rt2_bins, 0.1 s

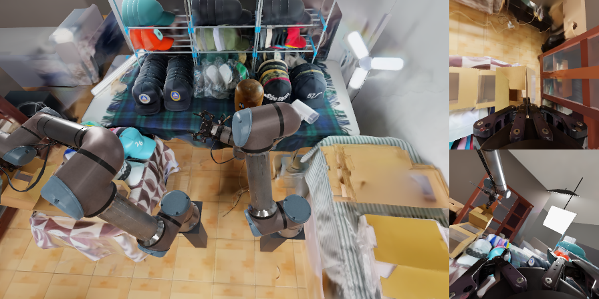R 383 232 253, 34 94 4, 80 -31 51, 88. L 93 967 269, -4 44 -90, 0 90 44, 3. Camera -280 6 1073, 53 5 -85, 5 -100 -3

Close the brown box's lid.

0 128 128 128 128 128 128 0 128 124 127 130 128 129 255
